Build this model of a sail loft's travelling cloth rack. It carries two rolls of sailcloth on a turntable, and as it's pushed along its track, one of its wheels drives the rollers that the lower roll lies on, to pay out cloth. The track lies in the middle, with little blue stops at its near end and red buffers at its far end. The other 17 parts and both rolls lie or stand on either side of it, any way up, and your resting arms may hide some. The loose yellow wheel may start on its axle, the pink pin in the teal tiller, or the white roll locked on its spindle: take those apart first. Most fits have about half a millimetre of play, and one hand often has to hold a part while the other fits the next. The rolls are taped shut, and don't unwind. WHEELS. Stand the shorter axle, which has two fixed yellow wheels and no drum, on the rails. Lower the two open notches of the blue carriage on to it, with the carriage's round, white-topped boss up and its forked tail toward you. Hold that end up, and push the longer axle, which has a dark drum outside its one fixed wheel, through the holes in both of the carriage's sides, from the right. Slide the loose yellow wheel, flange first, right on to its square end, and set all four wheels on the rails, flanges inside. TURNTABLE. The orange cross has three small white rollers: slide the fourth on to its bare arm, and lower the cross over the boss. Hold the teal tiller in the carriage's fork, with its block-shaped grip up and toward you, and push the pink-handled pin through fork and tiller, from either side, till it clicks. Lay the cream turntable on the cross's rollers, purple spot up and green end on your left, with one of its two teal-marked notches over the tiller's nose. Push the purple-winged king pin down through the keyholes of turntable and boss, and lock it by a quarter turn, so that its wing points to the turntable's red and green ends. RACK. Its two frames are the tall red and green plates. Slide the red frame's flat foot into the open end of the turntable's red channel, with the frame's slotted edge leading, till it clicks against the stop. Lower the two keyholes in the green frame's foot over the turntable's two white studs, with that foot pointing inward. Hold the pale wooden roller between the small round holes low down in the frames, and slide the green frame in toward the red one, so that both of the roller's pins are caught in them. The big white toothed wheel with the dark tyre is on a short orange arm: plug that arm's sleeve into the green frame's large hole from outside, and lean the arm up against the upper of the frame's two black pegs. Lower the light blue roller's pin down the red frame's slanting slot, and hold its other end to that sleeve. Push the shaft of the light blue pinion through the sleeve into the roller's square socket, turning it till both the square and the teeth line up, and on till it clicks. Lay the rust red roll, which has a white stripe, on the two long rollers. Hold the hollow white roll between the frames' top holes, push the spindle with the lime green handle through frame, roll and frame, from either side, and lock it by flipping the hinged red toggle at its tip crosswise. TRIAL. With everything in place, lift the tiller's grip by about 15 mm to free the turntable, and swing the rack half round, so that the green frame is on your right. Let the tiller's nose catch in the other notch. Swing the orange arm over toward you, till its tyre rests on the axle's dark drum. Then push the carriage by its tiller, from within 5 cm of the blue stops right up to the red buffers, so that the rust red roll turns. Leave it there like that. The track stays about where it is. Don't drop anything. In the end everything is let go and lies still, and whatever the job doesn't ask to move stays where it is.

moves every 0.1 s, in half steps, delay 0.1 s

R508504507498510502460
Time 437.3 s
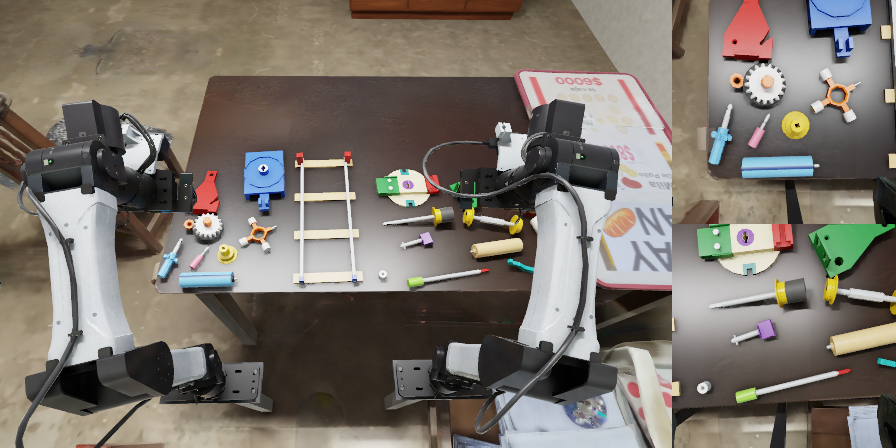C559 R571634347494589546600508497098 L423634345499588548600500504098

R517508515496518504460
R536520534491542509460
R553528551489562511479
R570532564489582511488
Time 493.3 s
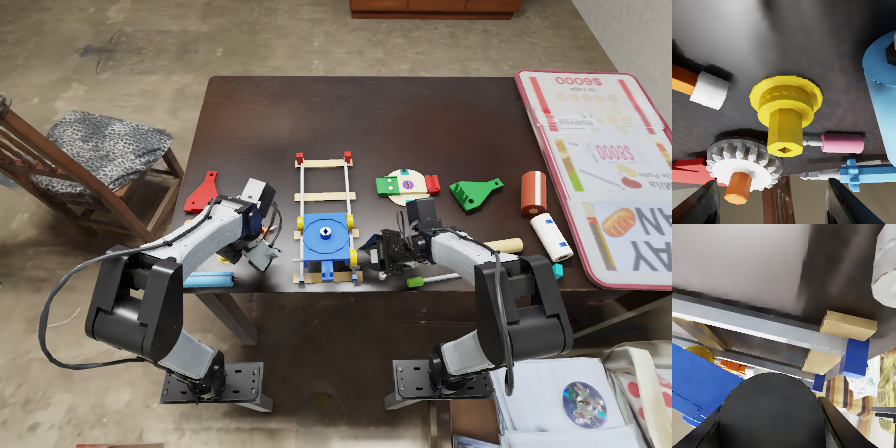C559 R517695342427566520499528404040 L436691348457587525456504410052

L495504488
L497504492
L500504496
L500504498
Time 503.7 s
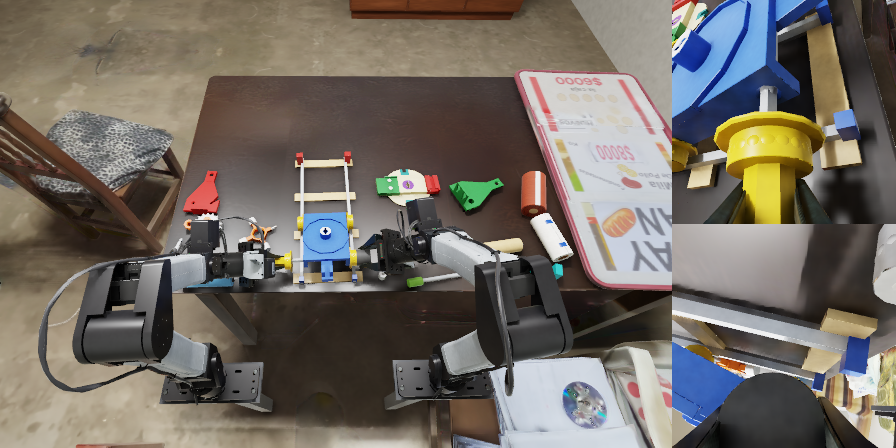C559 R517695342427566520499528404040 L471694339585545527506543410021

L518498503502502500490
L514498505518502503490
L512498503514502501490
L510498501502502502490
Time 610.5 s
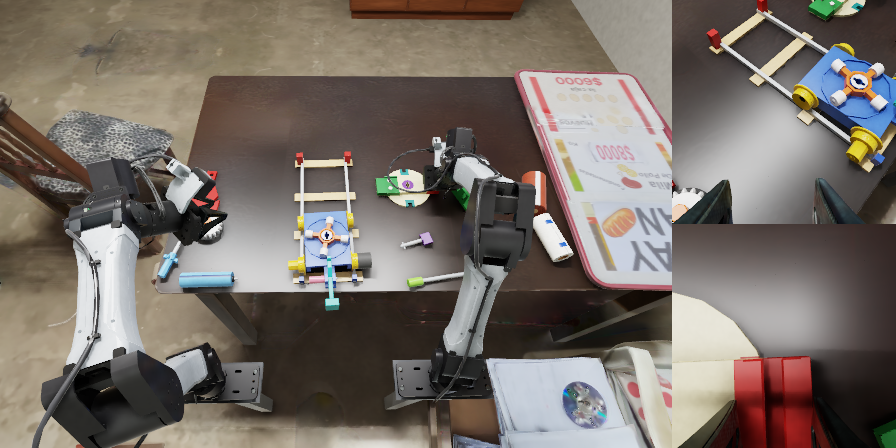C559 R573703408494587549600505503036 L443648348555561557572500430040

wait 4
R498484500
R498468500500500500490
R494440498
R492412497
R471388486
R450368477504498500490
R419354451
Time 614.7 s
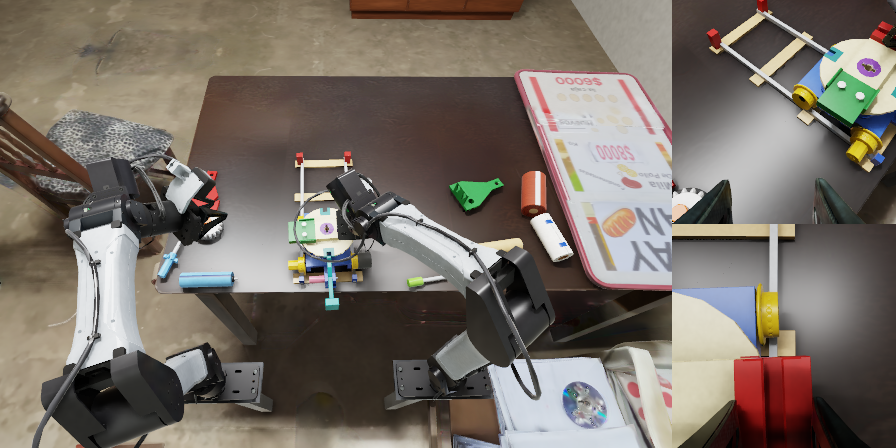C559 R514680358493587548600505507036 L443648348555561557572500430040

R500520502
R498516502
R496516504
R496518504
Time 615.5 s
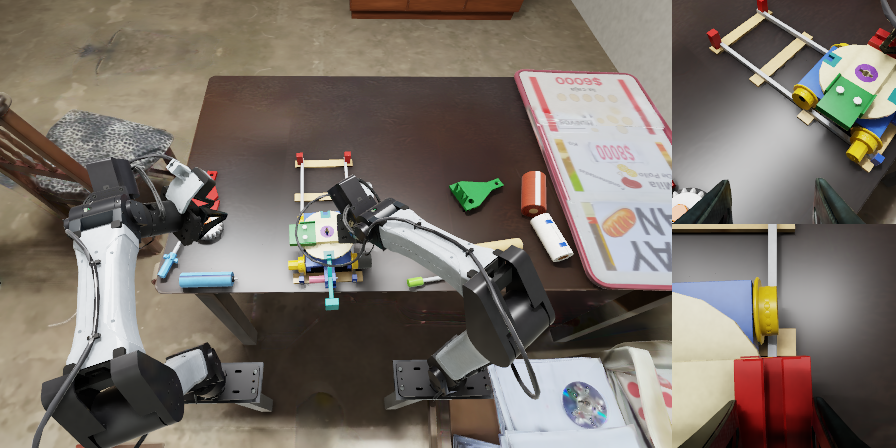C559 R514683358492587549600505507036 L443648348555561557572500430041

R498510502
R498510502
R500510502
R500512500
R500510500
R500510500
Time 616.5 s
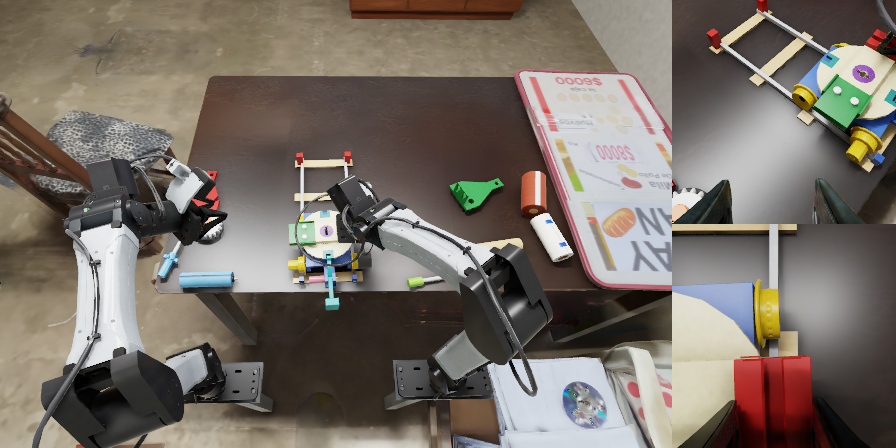C559 R514684358492587549600505507036 L443648348555561557572500430041

hold
R500502498498500500525
R500502498498500500525
R500502498498500500522
R502504494
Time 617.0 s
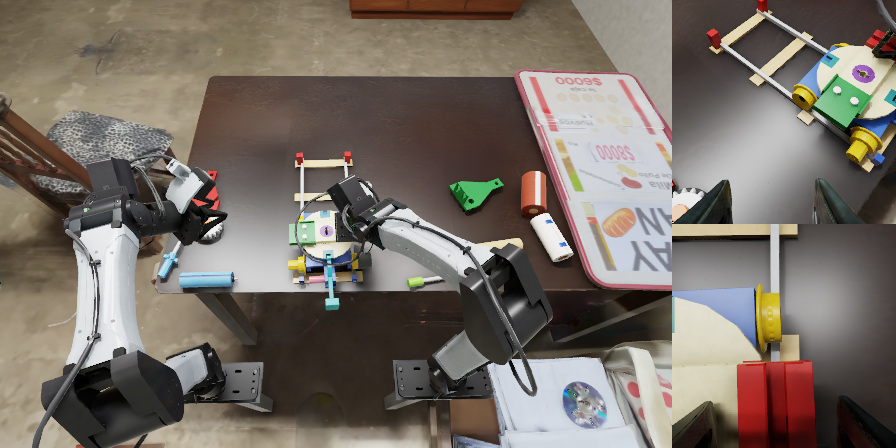C559 R513684359491586550600506506059 L443648348555561557572500430041

R501504492
R504504494
R504504494
R504504494
R504504494
R504504494
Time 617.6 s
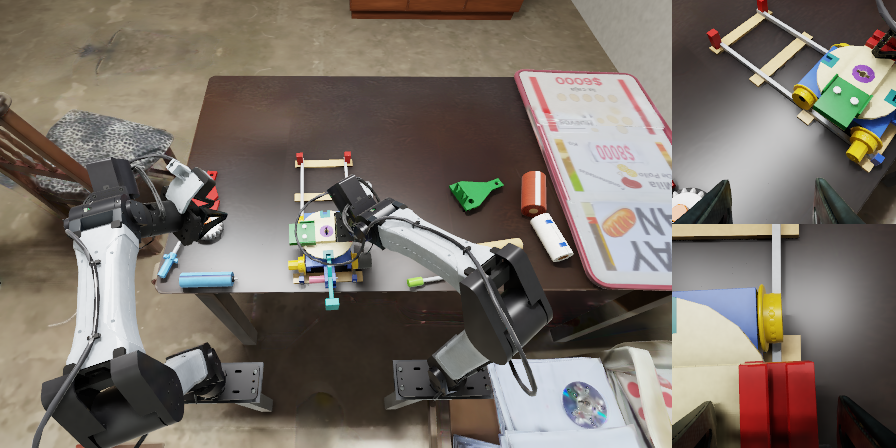C559 R513684359491587549600507506059 L443648348555561557572500430041

R501490488
R499476482500498498500
R498460476
R498442476
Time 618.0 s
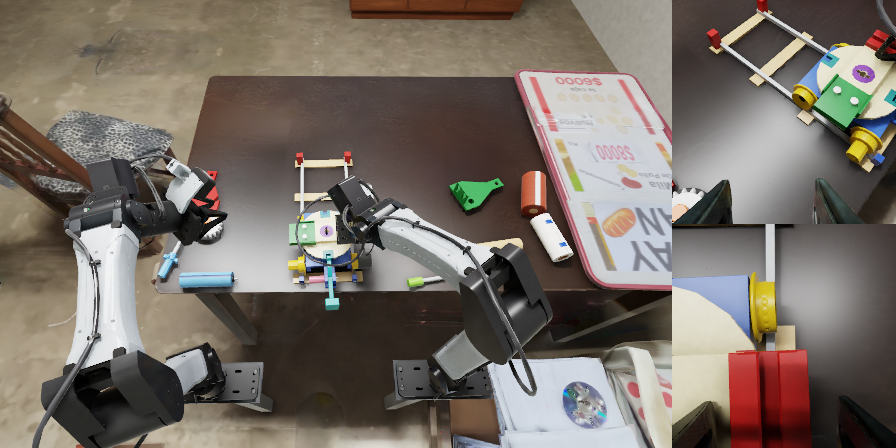C559 R514685357493588546600505506059 L443648348555561557572500430041

R513422483500504506500
R528408496497508510500
R551410511487520519500
R573422515475530524500
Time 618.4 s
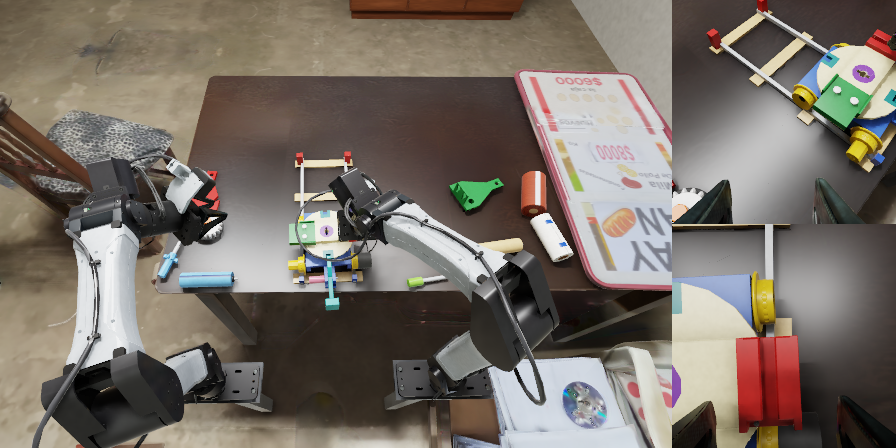C559 R517675357492589544600508502059 L443648348555561557572500430041

R579458509468544528500
R570490500460554531500
R559526490454562531500
R555542488450570531500
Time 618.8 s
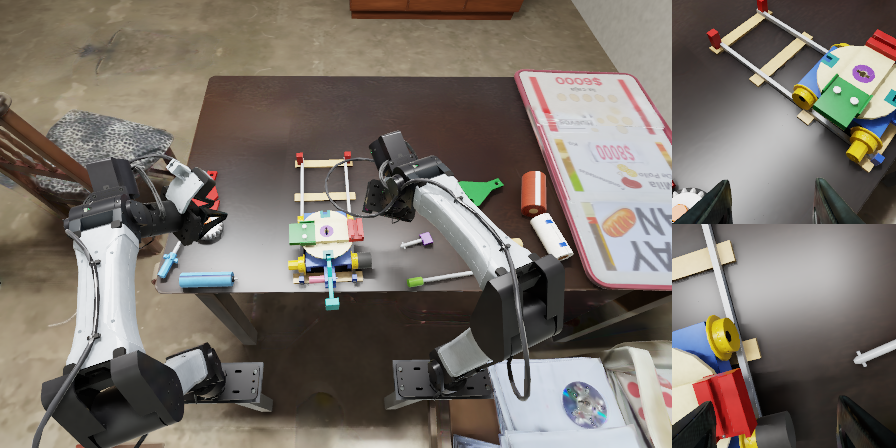C559 R532670362490594534594520472059 L443648348555561557572500430041

R554536491454576531500
R554524493458578531500
R552520493460580529500
R551520489460582529500
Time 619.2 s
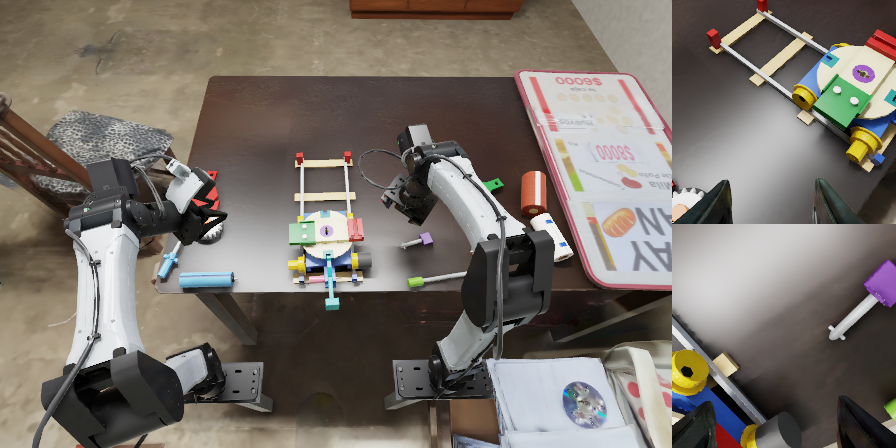C559 R543677364487597518571522433059 L443648348555561557572500430041

R553524487458578529500
R555526484456576529500
R563542486458560531500
R571556487460546535500
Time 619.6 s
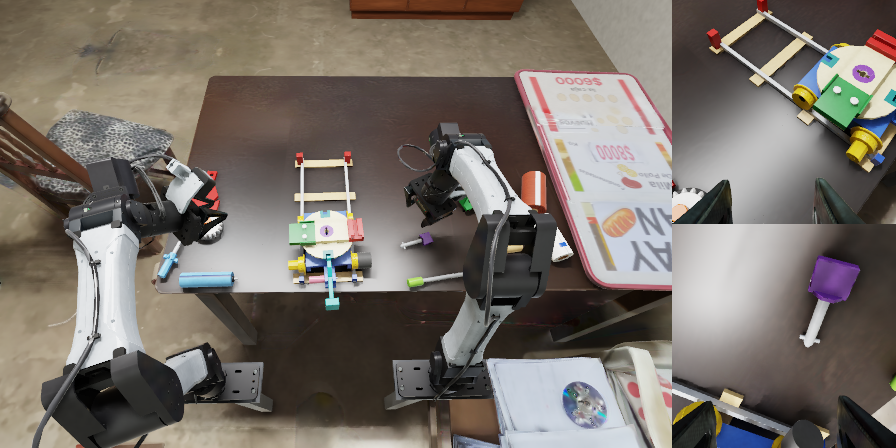C559 R555682365479598507536514408059 L443648348555561557572500430041

R565562484468528534500
R557558484476516534500
R531536484486504529500
R513518487491498523500
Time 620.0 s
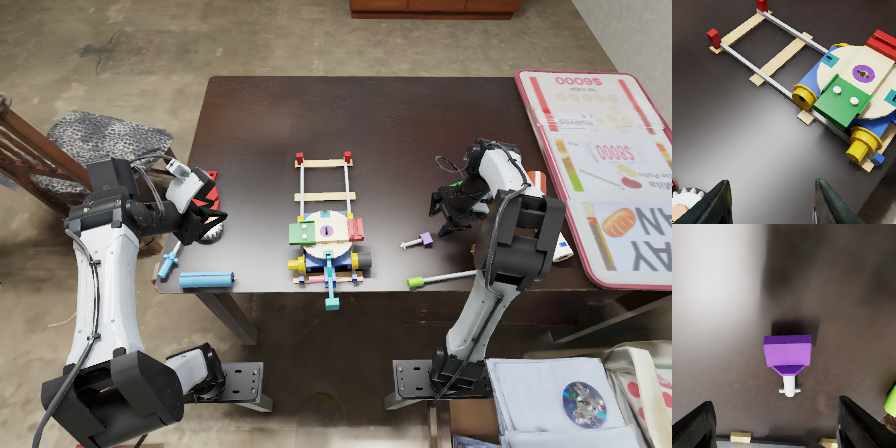C559 R569694364466594498518505402059 L443648348555561557572500430041

R495502488495494516500
R487494489497492512500
R485492487495492510500
R487492487495494508500
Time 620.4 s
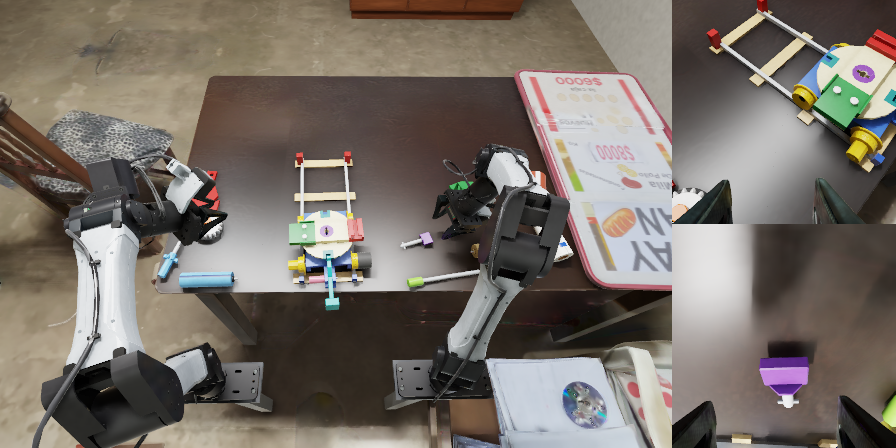C559 R569695364462593499518506402059 L443648348555561557572500430041

R489494485492496506500
R489494483492496506500
R491496487494496506500
R493496490496498504500
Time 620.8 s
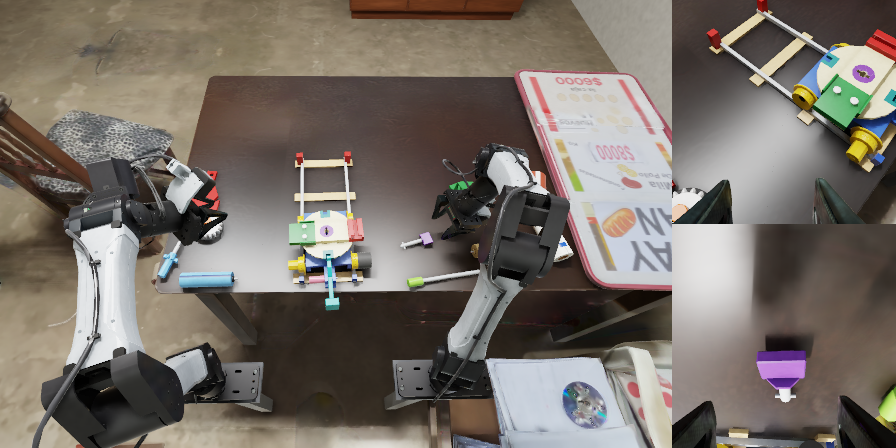C559 R569694363460592497520505402059 L443648348555561557572500430041

R496498494
hold
hold
hold
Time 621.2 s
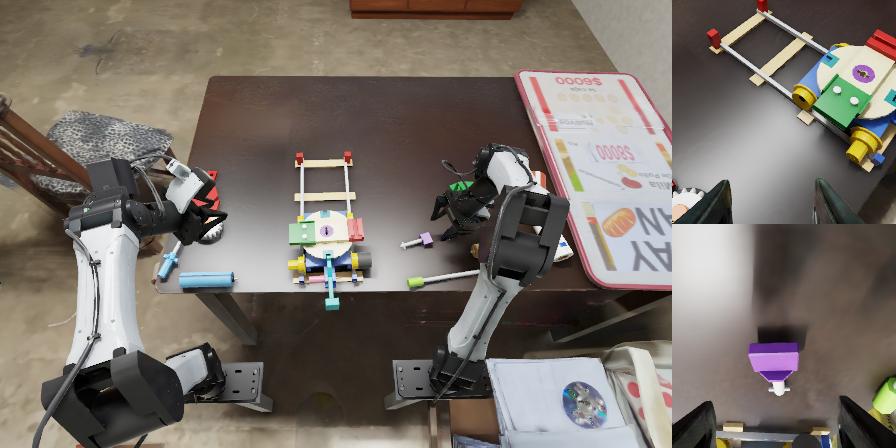C559 R568694362459591495520504402059 L443648348555561557572500430041

hold
R492512501500500498494
R486524499498500498494
R480540499
R476552498496500496500
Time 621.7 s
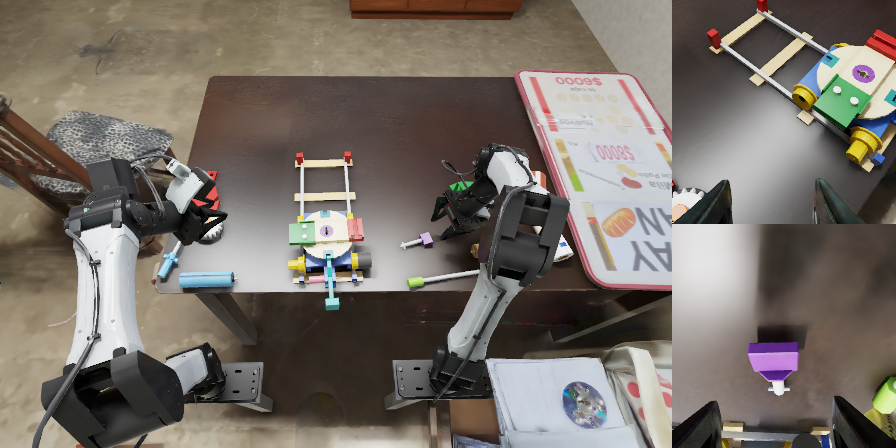C559 R567695362459591495521504402054 L443648348555561557572500430041

R476556500
R482550503
R488544505502504494500
R492538505502504496500
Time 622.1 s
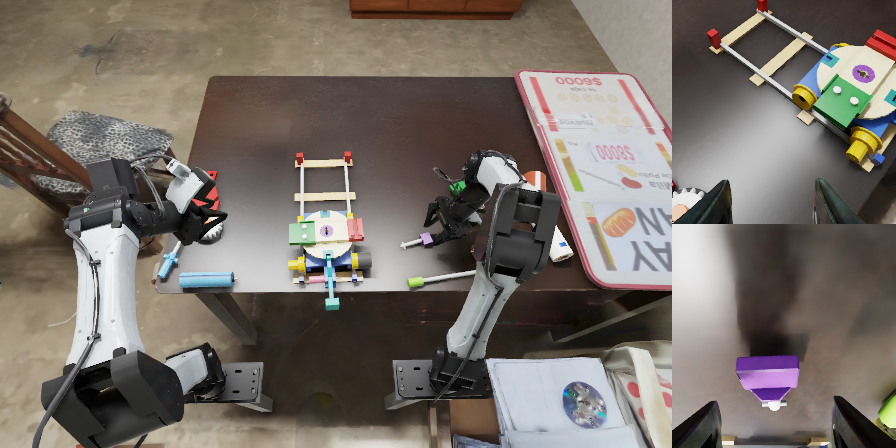C559 R564700361459591492522502402054 L443648348555561557572500430041

R490538503502504496500
R492532503
R492532501
R492532503
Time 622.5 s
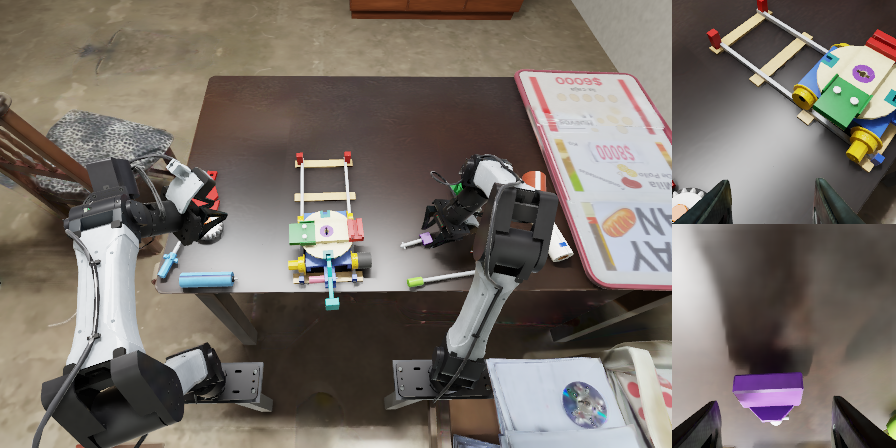C559 R563703361459591493521502402054 L443648348555561557572500430041

R492532501
R492528501
R492522501
R494518502
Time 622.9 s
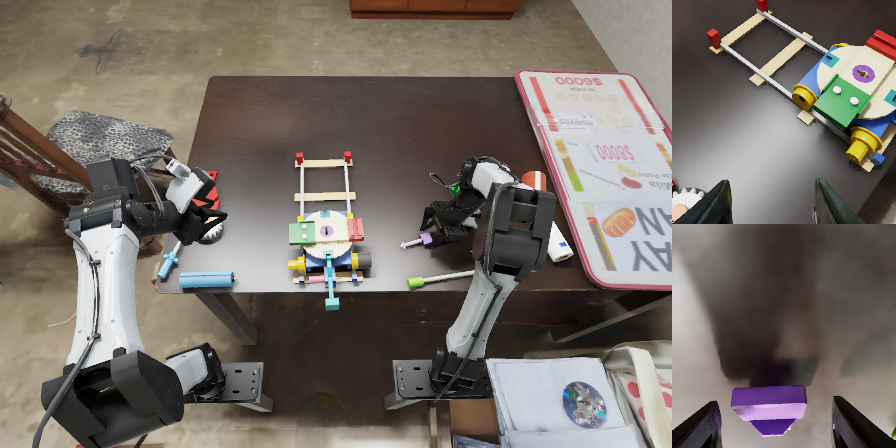C559 R563705361460591493521502402054 L443648348555561557572500430041

R494518500
R494518500
R496518500
R496516500
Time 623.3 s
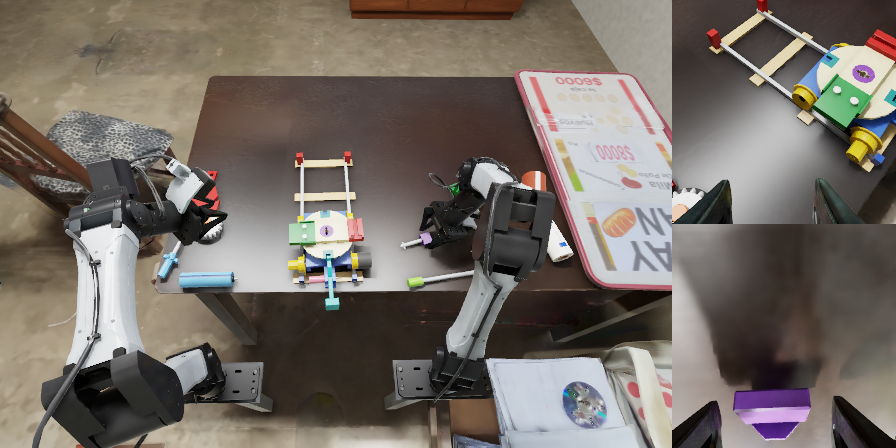C559 R562705361460591493521502402054 L443648348555561557572500430041

R500510500
R502506502
hold
hold
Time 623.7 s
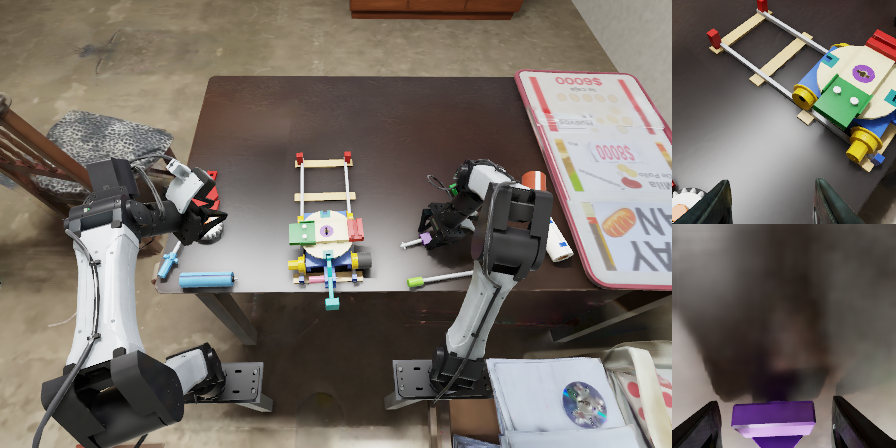C559 R562707362460591494520502402054 L443648348555561557572500430041

hold
hold
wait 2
R502500498500498498460
R500500498500498498460
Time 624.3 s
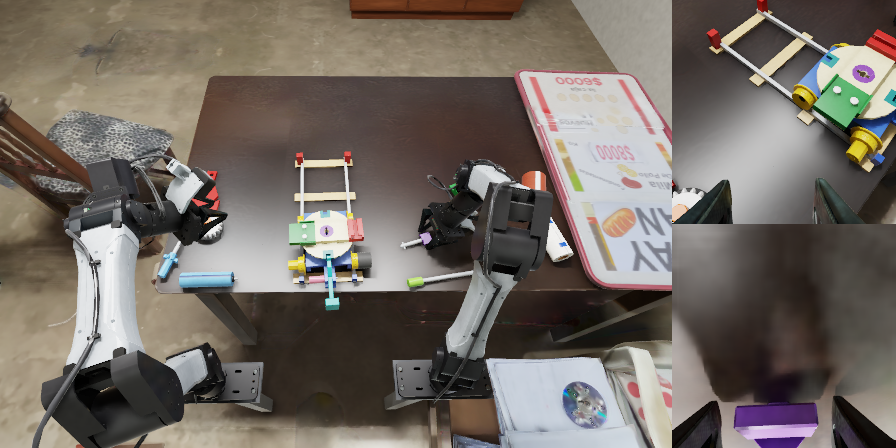C559 R562707362460591494520502402036 L443648348555561557572500430041

R500500498500498500464
R500498498500498500469
R500498498500498500469
R500498498500498500469
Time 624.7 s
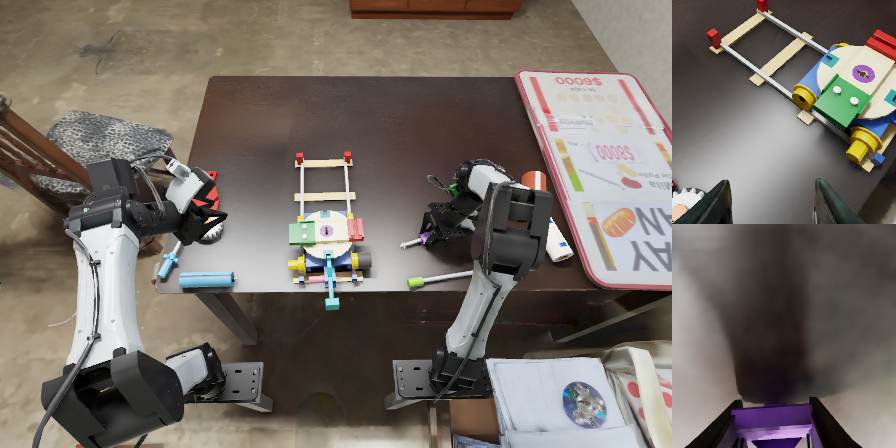C559 R562707362460592494520502402031 L443648348555561557572500430041

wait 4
R500484500
R498468500500502502490
R496440500500500502490
R494412504504498502490
R479392515518486507490
R463384520531474514490
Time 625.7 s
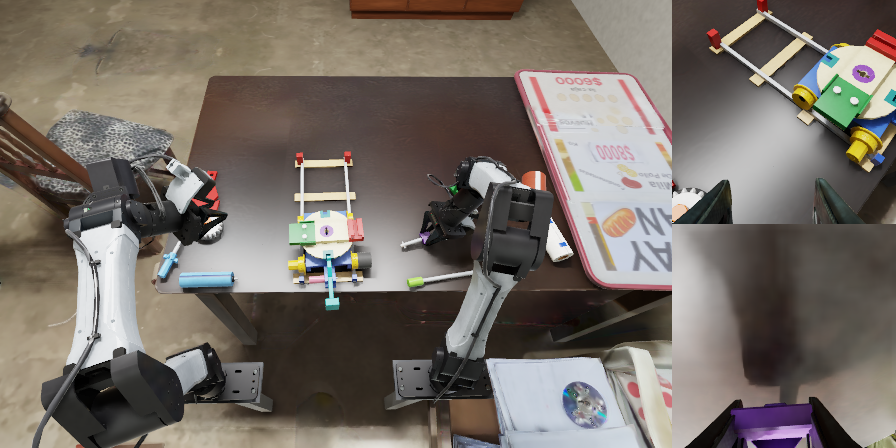C559 R562702361460591492521501402031 L443648348555561557572500430041

R441380524545458521490
R422382531558446530490
R410382532566438536490
R406380532573434537490
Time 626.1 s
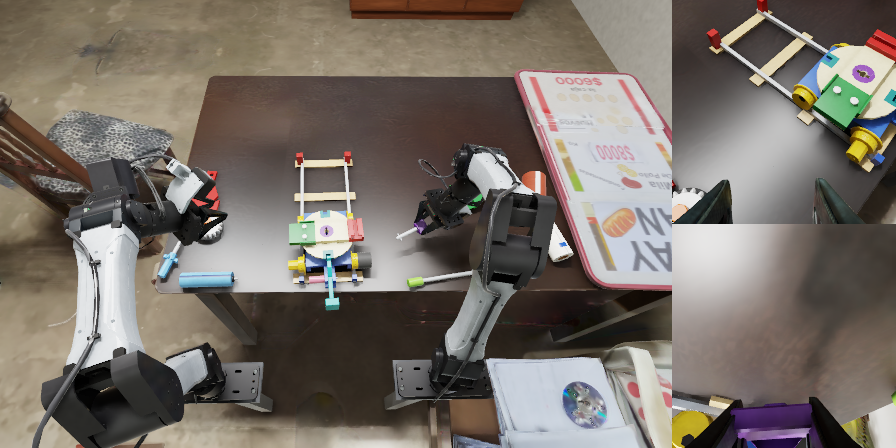C559 R553691364453588499543521412031 L443648348555561557572500430041

R406376530579432537490
R406372528583432539490
R405370524587432539490
R405370520589432538490
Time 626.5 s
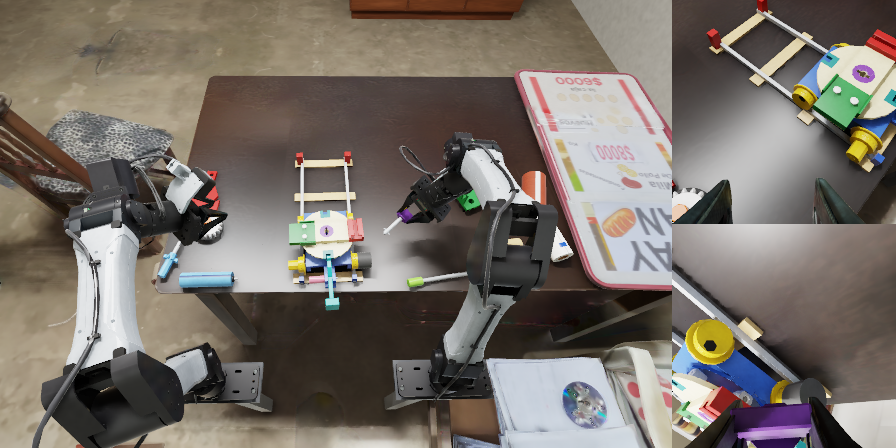C559 R540678365440580505562551441031 L443648348555561557572500430041

R407372514591432536490
R410374508593432536490
R414394504592430532490
R420412499590428528490
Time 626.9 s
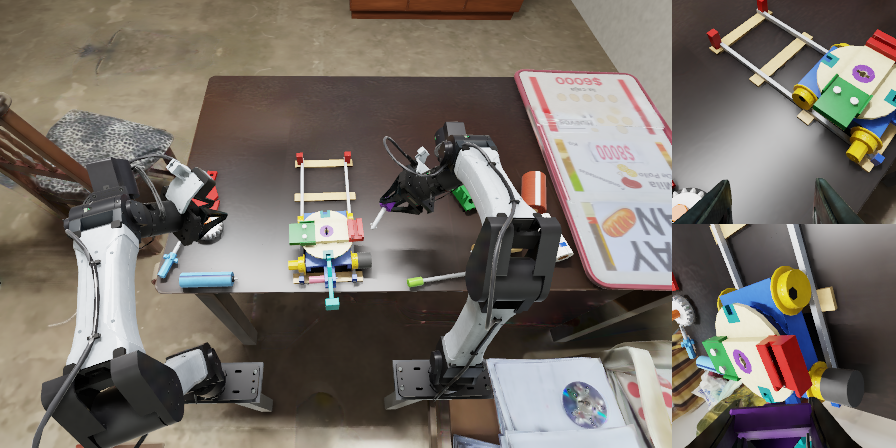C559 R527666365428569508567572484031 L443648348555561557572500430041

R422434499590426522490
R424446499591426520490
R426454497593424520490
R428456497593424520490
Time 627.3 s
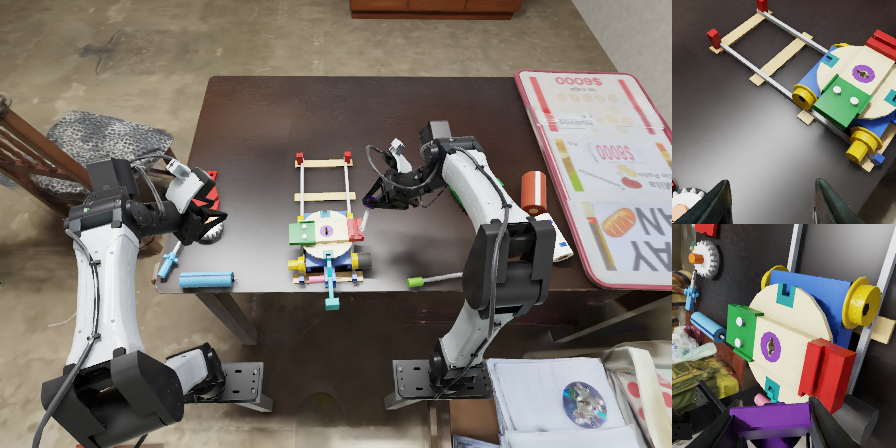C559 R517665362423563502561573531031 L443648348555561557572500430041

R428454497596426522490
R428458497594426524490
R429462493594426526490
R429462491594426526490
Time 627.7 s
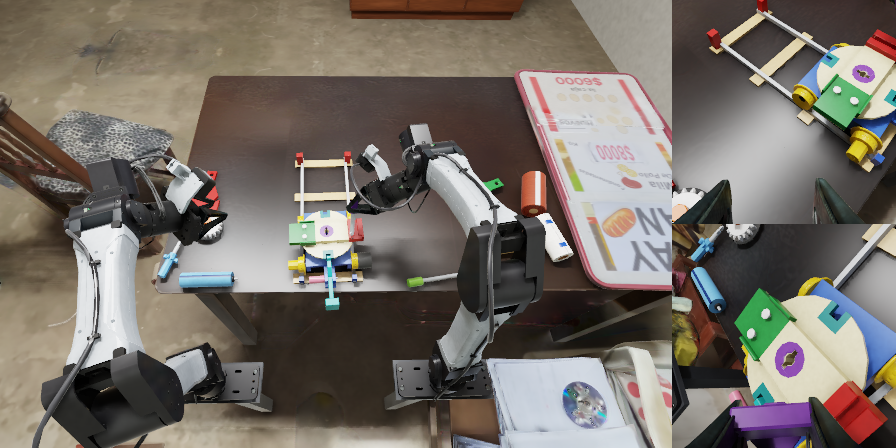C559 R507664359421561495538555574031 L443648348555561557572500430041

R431468488590430528490
R431472486588430530490
R443480492576442529490
R452488497564452528490
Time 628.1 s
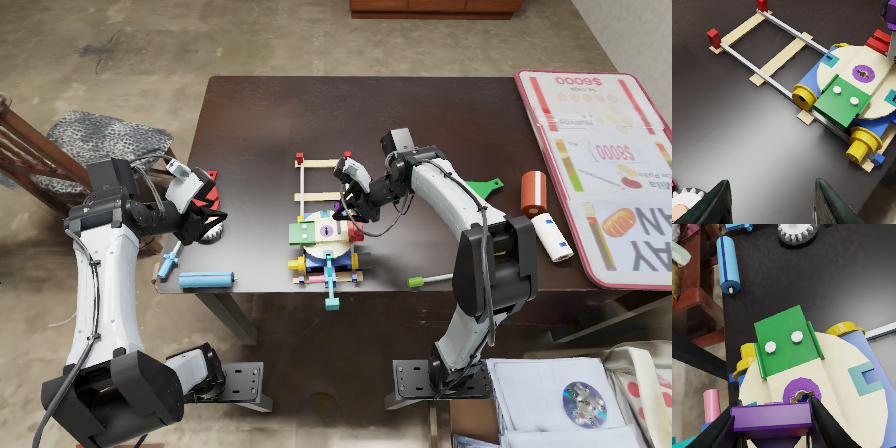C559 R498665355420559489506526596031 L443648348555561557572500430041

R466496504546468525490
R474498508531480522490
R481490509521488521490
R483480511515490519490
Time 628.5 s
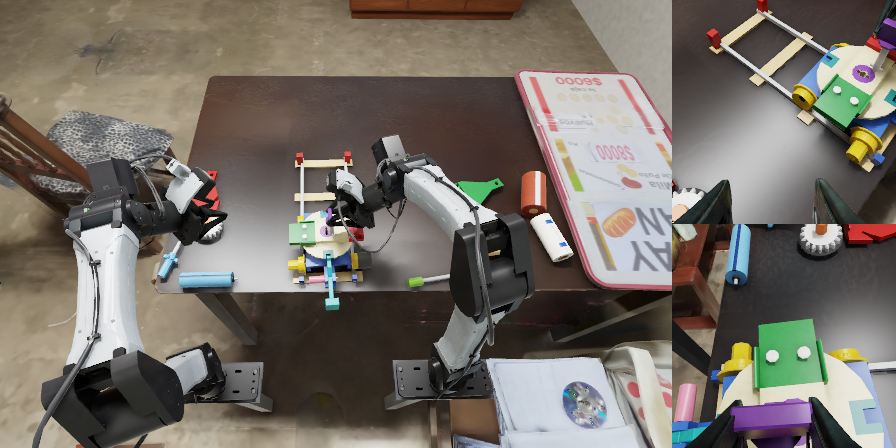C559 R496668354419558488494513599031 L443648348555561557572500430041

R485478511513492517490
R487476509511494517490
R487478509509494515490
R487478509509496515490
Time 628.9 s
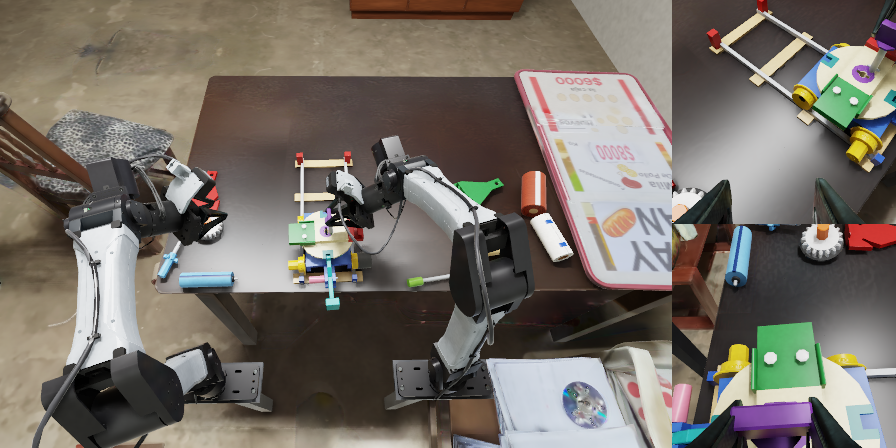C559 R496668355418557488493510599031 L443648348555561557572500430041

R488480507507496514490
R490480505505496512490
R494486502503498508490
R498492500
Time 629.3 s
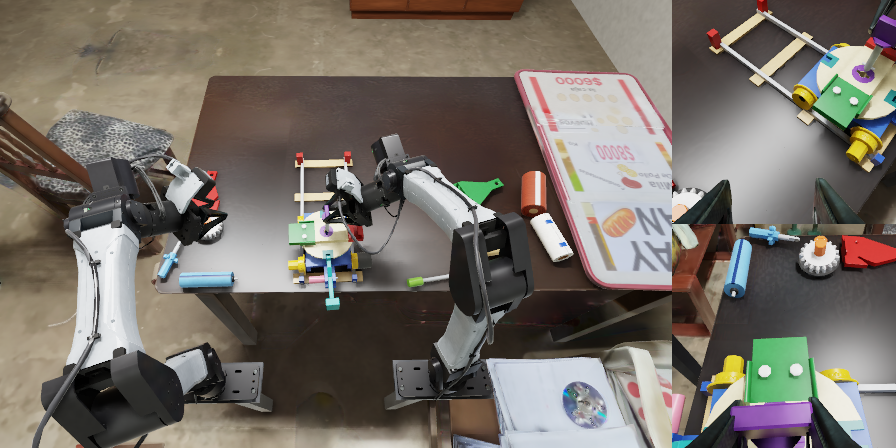C559 R494666355416552488490507599031 L443648348555561557572500430041

R500496502
hold
hold
hold
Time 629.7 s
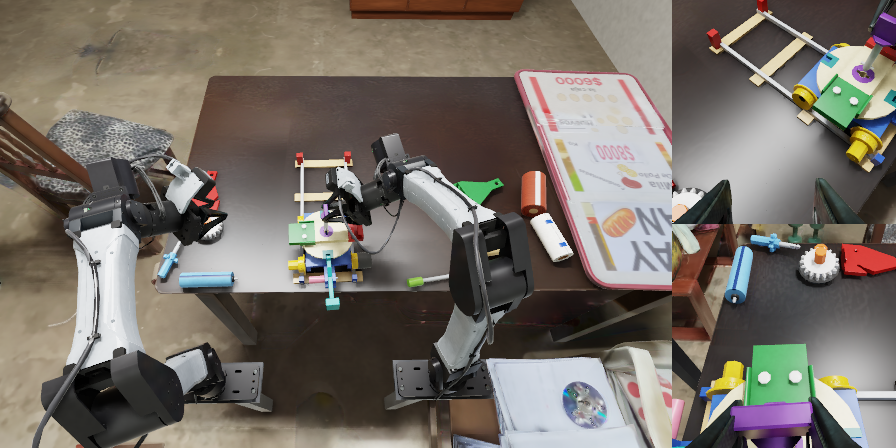C559 R494666356415551488490506599031 L443648348555561557572500430041

R502504500
R500508498498504498490
R500512498498504496490
R502516500496504496490
R502514500498504496490
R502518502498504496490
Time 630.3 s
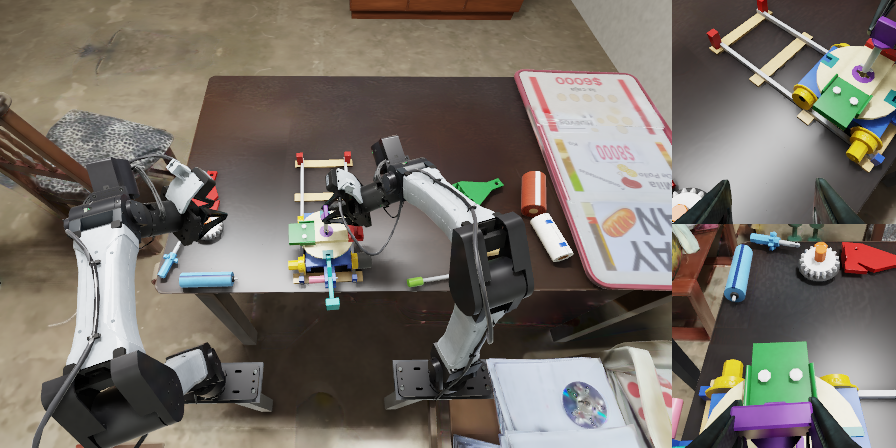C559 R494667356415551488490506599031 L443648348555561557572500430041

R502522500496504496490
R500522502498504496490
R500526502498504496490
R502528502496504496490
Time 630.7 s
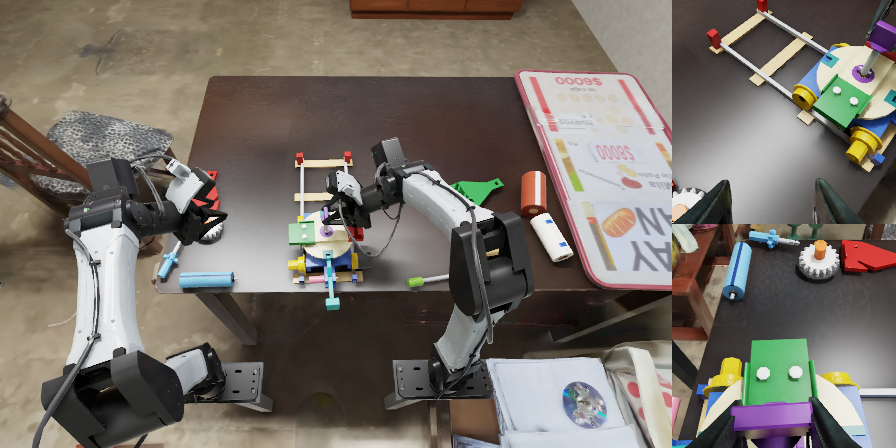C559 R494669355415551489490505599031 L443648348555561557572500430041

R502524502496504496490
R500518502496504496490
R500516502496504496490
R502514502496502494490
